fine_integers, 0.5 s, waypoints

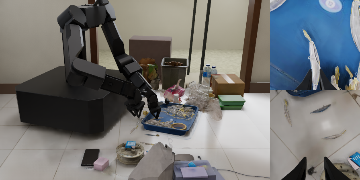R 388 -219 166, 5 31 -95, 94 -33 -5, 26. L 414 92 23, 15 23 -96, 54 -84 -11, 11. Camera 904 -1666 876, -32 88 -34, 94 34 0
38843,-21920,16583,-23712,-16644,-3304,2577,41447,9162,2287,-28312,-8055,-3155,1082

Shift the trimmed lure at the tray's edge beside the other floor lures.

38836,-21911,16595,-23714,-16635,-3296,2618,41435,9171,2293,-28312,-8055,-3155,2962
